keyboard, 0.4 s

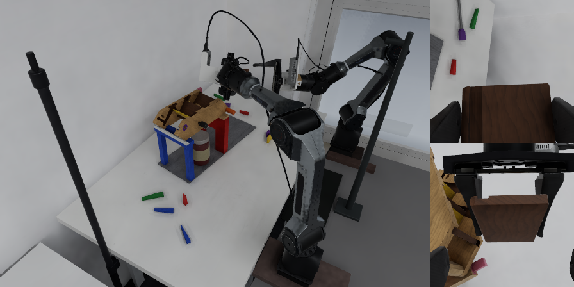R 139 480 934, -98 -13 -12, 6 -87 48, 87. L 47 471 934, 5 48 88, 10 -88 47, 63. Camera 775, 0 63 78, 100 0 0

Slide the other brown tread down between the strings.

R> a8 f9 w33 k4 e7 l5 L> a46 r4 s12 k1 j8 x41
